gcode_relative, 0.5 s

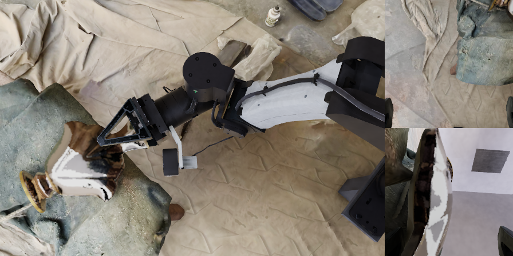R 435 47 335, 34 94 -2, -6 5 100, 81. L 274 301 494, 46 1 -89, 3 -100 0, 98. Camera 268 41 888, 15 -17 -97, -75 -66 0

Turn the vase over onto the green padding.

T1 G91 G1 X-0.6 Y0.2 Z2.2 A-0.2 B0.3 C0.2 S90.0
